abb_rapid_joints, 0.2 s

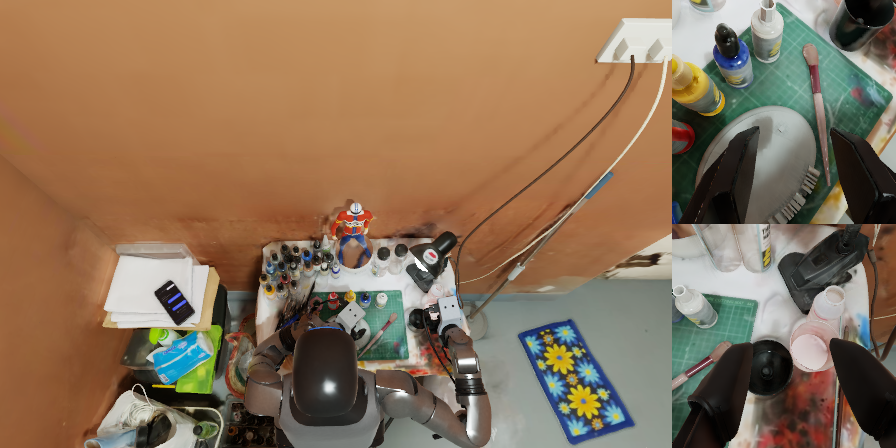R joints 31 -58 -47 -32 64 52 14, 218 -304 151, 76 11 -64, 15 -99 1, 49. L joints -43 14 -43 -23 -88 68 59, 196 -88 109, 36 -58 -73, -78 -62 11, 45. Camera -85 1 1197, 49 -3 -87, -5 -100 1
T_ROB_R: MoveAbsJ [31.5,-57.8,-47.4,-32.4,63.8,51.5,13.6], vmax, fine, tool0;
T_ROB_R: g_MoveTo 49.3;
T_ROB_L: MoveAbsJ [-43.5,14.0,-43.4,-22.8,-88.3,68.3,58.5], vmax, fine, tool0;
T_ROB_L: g_MoveTo 45.0;

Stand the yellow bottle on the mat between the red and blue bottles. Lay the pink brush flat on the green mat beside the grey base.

T_ROB_R: MoveAbsJ [32.0,-57.9,-47.6,-32.2,64.0,52.0,13.7], vmax, fine, tool0;
T_ROB_R: g_MoveTo 49.8;
T_ROB_L: MoveAbsJ [-43.2,14.6,-42.9,-24.1,-88.0,68.2,57.5], vmax, fine, tool0;
T_ROB_L: g_MoveTo 45.4;
